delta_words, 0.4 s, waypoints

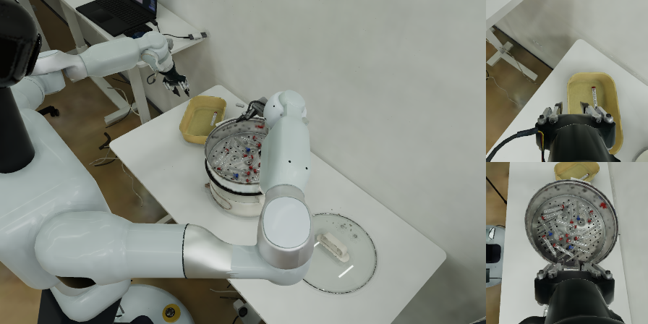R 76 874 752, -7 94 33, 79 -14 60, 31. L -248 1017 1235, 22 94 25, 96 -16 -23, 41. Camera 1153, 0 76 65, 100 0 0

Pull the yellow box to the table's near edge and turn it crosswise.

R left 7 up 2 away 22 tipnear 5 ccw 4 tipright 4 close 1 L down 7 away 8 tipnear 2 ccw 2 tipleft 2 close 1
